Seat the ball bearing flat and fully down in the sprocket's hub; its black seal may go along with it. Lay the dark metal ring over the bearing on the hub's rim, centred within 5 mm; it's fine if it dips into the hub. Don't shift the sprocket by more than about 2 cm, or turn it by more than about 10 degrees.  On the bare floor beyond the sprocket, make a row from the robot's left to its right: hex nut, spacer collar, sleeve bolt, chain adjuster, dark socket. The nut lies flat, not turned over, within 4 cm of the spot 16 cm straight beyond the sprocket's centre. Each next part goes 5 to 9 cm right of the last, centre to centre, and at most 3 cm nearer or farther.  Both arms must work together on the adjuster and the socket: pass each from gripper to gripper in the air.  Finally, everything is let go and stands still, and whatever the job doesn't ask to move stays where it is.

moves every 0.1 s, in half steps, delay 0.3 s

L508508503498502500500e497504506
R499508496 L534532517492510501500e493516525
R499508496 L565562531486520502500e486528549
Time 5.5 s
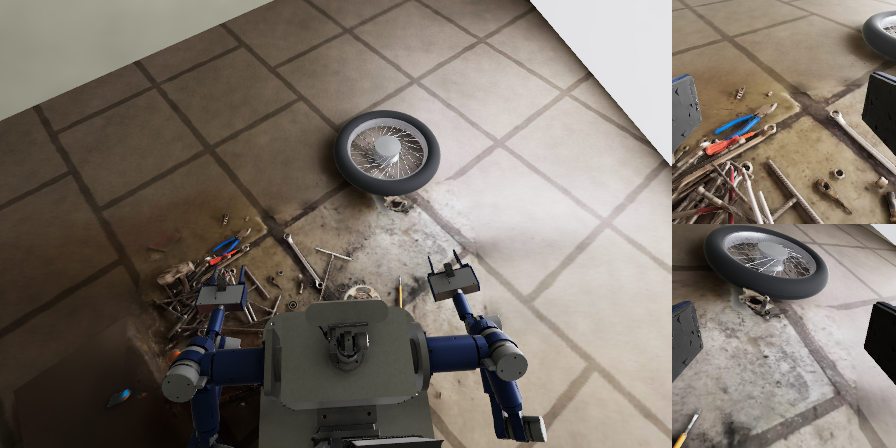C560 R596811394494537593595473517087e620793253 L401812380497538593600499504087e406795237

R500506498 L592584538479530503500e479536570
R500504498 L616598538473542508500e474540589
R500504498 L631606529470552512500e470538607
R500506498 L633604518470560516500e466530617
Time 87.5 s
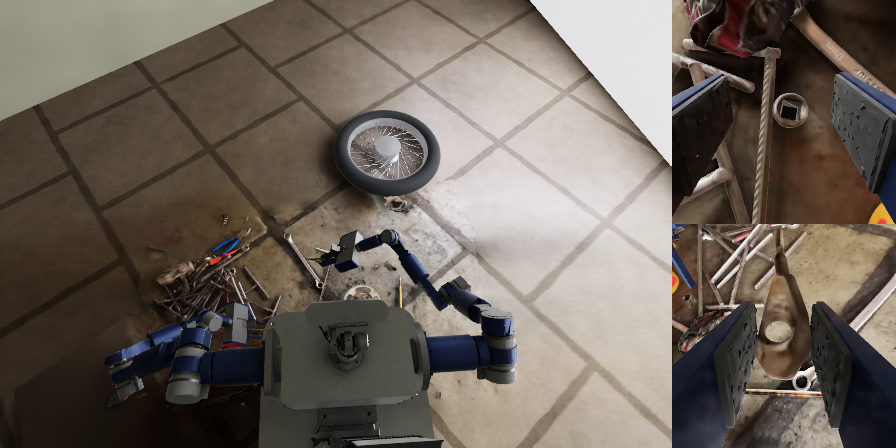C560 R487846402424564500520524595026e588788343 L420884340550587503506500400052e346774291

R796632533512542473490e628510430
R780602515512536471490e611496438
R730568502510528473490e587490451
R642534497504514482490e552490471
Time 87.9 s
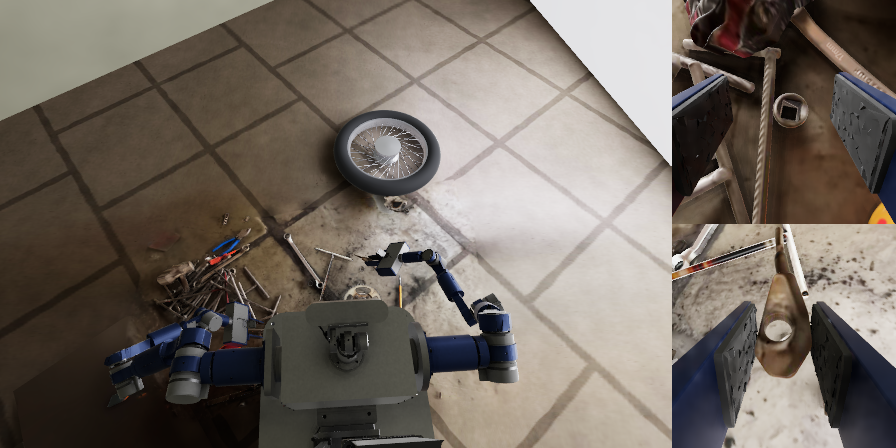C560 R541877415436572527551514585026e613794332 L420884340550587503506500400052e346774291

R551510497501504494490e517496490
R508502499
hold
hold
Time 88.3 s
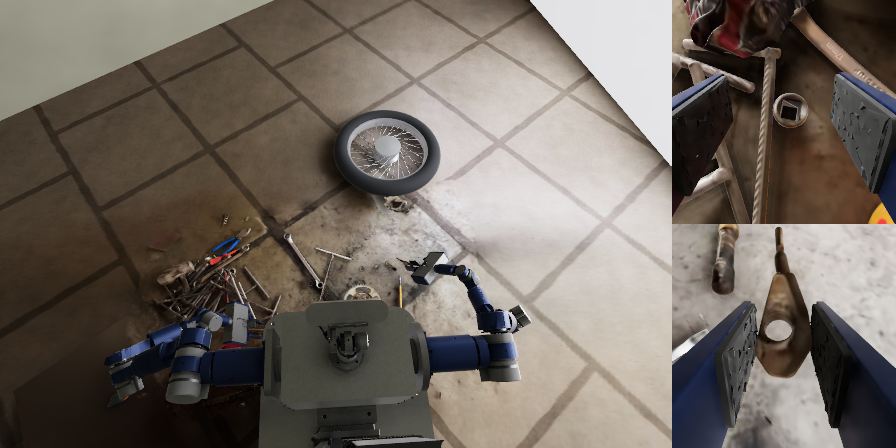C560 R582890416454579541566500575026e629793323 L420884340550587503506500400052e346774291

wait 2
L499508496500500500495
L497516494500500500495
R500506500 L497518492500500500493
R500514502 L499518494500500500494
R500518502 L500518498498500500495
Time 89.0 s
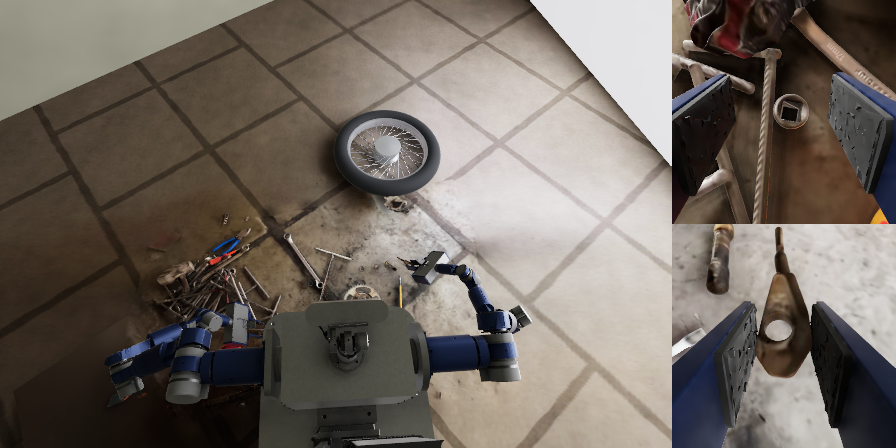C560 R582889416454579541566499575026e629793323 L420885340550587504506501400048e346774291

R500518502 L500518500
R498516502 L499518504
R498516500 L501520504
R498512500 L502514502
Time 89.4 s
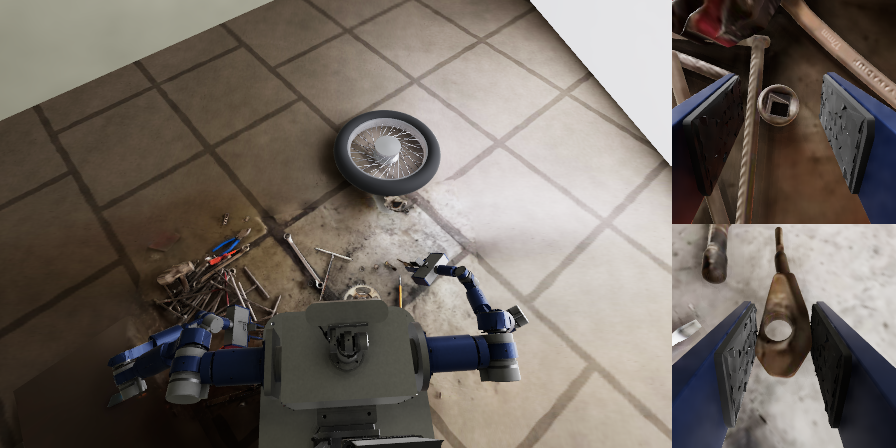C560 R582893416454579541566500575026e627794323 L420889338550587503506500400040e348776291

R500508500 L500508500
R500502500500500500514 L500504500502500500461
R500500500500500500514 L500500500502500500461
R500500500500500500510 L500500500500500500478
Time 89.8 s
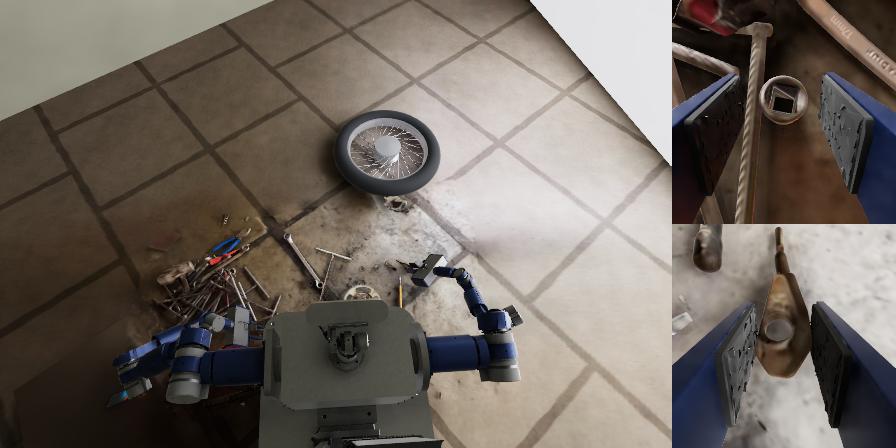C560 R582896416454579540566500575026e624795324 L420892339550587503506500400039e349779291

L500500500500500500478
L500500500500500500478
hold
R502484500 L499480520
